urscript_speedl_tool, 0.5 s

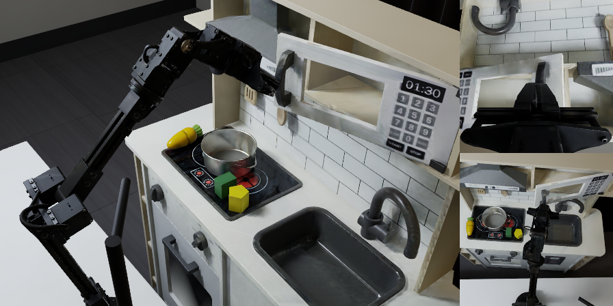R 56 367 658, 72 58 37, -46 0 89, 4. Camera 699, 0 60 80, 100 0 0

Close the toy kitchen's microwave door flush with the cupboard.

speedl(in_tool([-0.043, 0.021, 0.058, -0.05, -0.05, -0.04]), a=5)
rq_move(237)
